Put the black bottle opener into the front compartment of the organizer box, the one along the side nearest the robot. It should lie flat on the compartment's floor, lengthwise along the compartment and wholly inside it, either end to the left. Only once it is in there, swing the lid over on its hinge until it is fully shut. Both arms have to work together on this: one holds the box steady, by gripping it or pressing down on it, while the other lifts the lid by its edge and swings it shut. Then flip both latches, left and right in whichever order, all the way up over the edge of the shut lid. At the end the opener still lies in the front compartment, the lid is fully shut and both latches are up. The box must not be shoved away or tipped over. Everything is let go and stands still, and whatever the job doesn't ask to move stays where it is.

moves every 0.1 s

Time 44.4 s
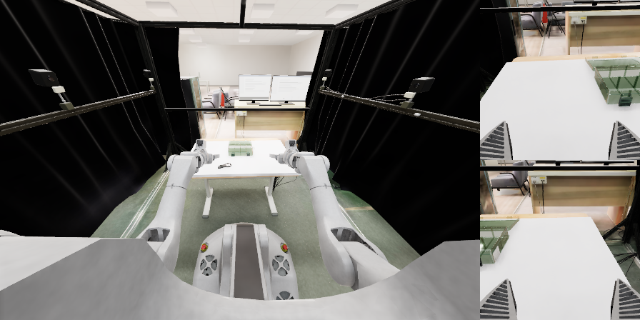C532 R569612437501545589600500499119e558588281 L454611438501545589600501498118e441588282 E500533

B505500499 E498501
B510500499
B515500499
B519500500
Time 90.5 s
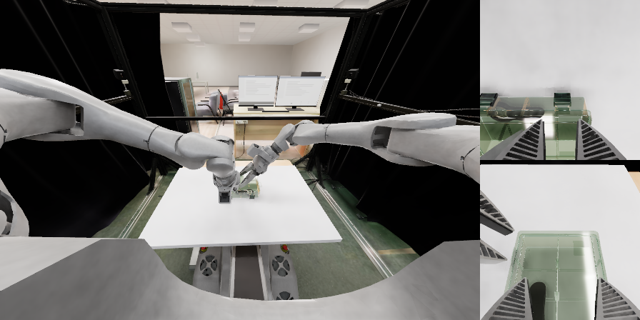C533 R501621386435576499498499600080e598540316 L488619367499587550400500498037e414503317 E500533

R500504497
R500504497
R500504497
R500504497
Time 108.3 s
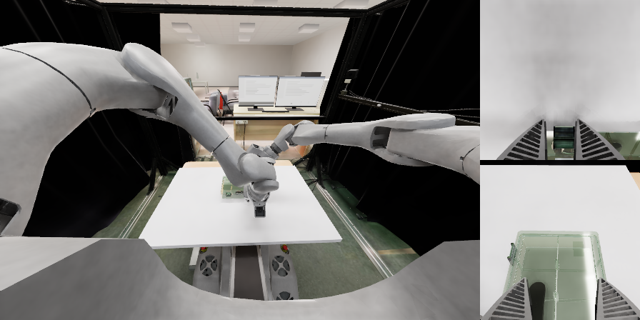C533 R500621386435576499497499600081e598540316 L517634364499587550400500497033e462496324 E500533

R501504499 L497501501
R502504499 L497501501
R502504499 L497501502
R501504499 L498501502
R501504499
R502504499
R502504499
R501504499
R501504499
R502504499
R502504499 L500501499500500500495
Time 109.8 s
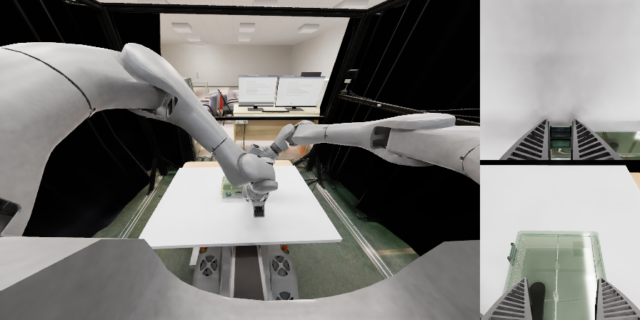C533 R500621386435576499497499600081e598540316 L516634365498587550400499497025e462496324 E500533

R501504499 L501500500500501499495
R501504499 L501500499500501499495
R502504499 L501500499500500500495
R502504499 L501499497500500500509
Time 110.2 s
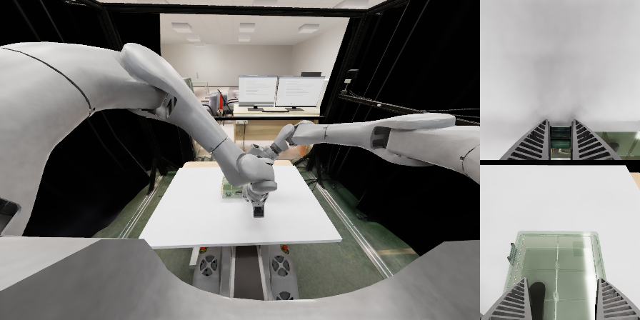C533 R500621386435576499497499600081e598540316 L516634365499586550400500497025e462496324 E500533

R501504499 L501497494
R501504499 L501495492
R502504499 L501494492
R502504500 L501491496
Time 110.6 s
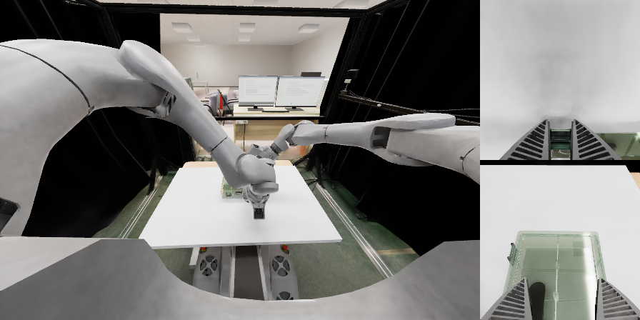C533 R500621386435576499497499600081e598540316 L516632362499586550400500498025e462495324 E500533

R501504499 L501489499
R502504499 L501488502
R502504499 L501488504
R501504499 L501492504
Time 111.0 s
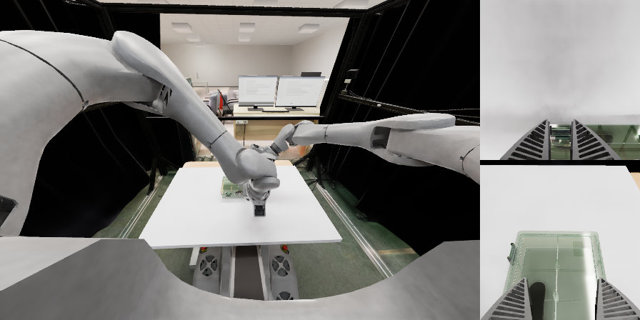C533 R500621386435576499497499600081e598540316 L516629362498587550400500498025e461492323 E500533

R501504499 L501496503e502494498
R502504499 L501498502e502495498
R502504499 L501498502
R501504499 L501499502
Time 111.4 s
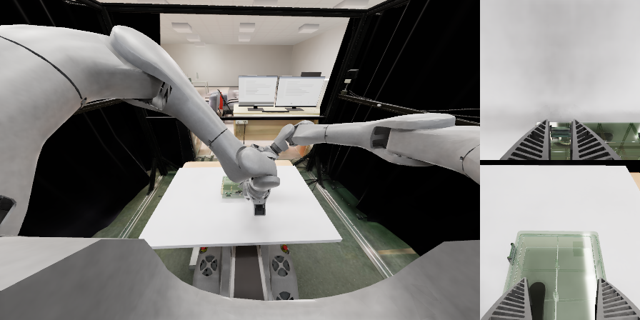C533 R500621386435576499497499600081e598540316 L516628362499587550400500498025e461491322 E500533

R501504499 L501499502
R502504499
R502504499
R501504499
R501504499
R501504499
R501504499
R501504499
R501504499 L500505493500500500515
R501504499 L500509486500500500515
R501504499 L492513484499500501510
R501504499 L483514486
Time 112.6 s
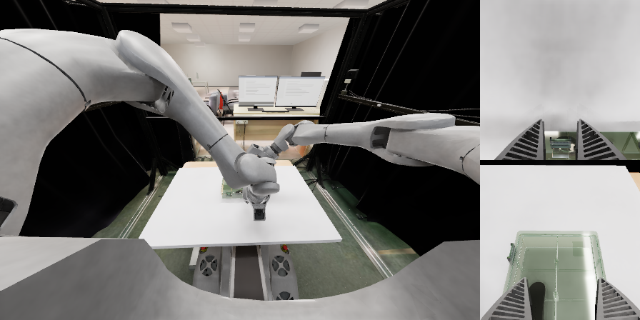C533 R500621386435576499498499600081e598540316 L515631359499586550400500498038e462492323 E500533

R501504498 L484509496
R501504498 L487503505
R501504499 L492496506
R501504499 L495491505
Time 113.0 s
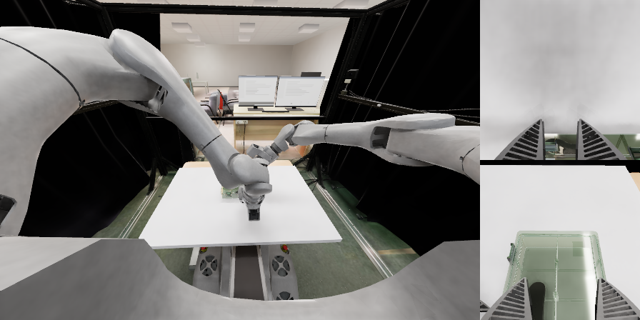C533 R500621386435576499498499600081e598540316 L512631361499586550400500498038e459492323 E500533

R502504498 L497488506
R502504498 L496488508
R501504498 L495490510
R501504498 L496493511
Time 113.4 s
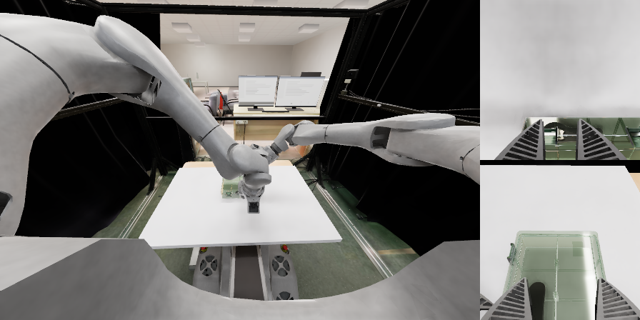C533 R500621386435576499498499600081e598540316 L512627364499586550400500498038e457488322 E500533

R502504498 L497497507
R502504498 L498499503
R505492497 L498500497
R508480497 L498501492
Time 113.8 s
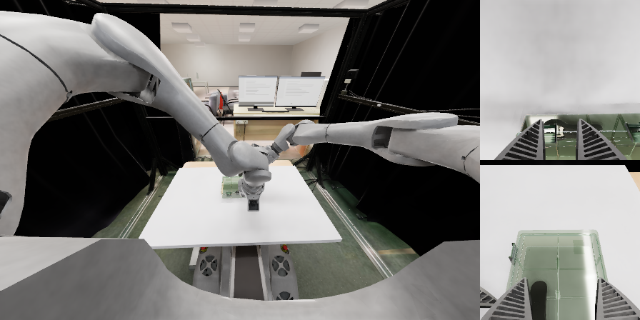C533 R501620385436577499498500600080e599539315 L512626365499587550400500498038e456487322 E500533

R523474498 L491493486
R536474499 L485486482
R555476499 L475472483
R567477497 L468462484
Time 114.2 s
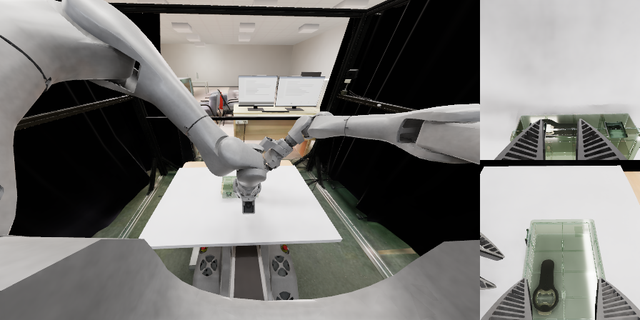C533 R518612384436577498497500600080e608534310 L506619358500587550400500499038e451481319 E500533

R559481498 L470464489
R544485499e518498484 L476471491
R522491500 L485485494
R507497500 L492496497
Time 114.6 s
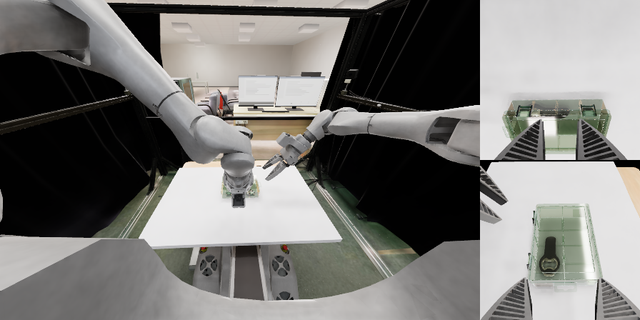C533 R533607384436577499498500600080e614533305 L500609356500586551400501498038e442473314 E500533

L495501497
R499499499 L495502497
R499499499 L497501498
R499498499 L498501499
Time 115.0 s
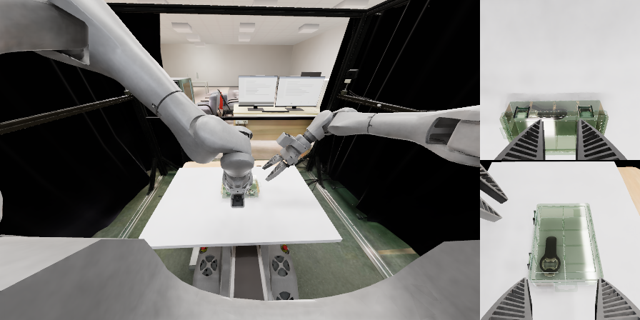C533 R533607384436577499498500600080e614533305 L499609355499587550400500498038e442472314 E500533

hold
hold
hold
hold
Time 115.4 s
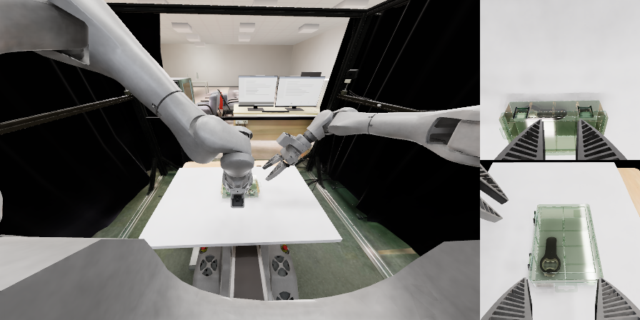C533 R533607384436577499498500600080e614533305 L499609355499587550400500498038e442472314 E500533

hold
hold
hold
hold
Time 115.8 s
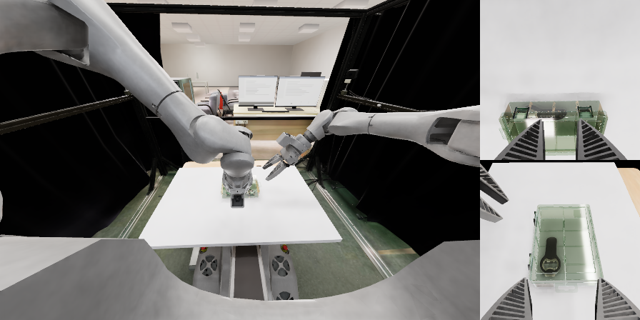C533 R533607383436577499498500600080e614533305 L499609355499587550400500498038e442472314 E500533

hold
hold
hold
hold
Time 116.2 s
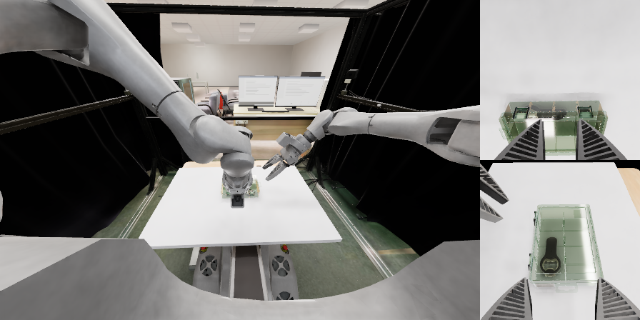C533 R533607383436577499498500600080e614533305 L499609355499587550400500498038e442472314 E500533

done
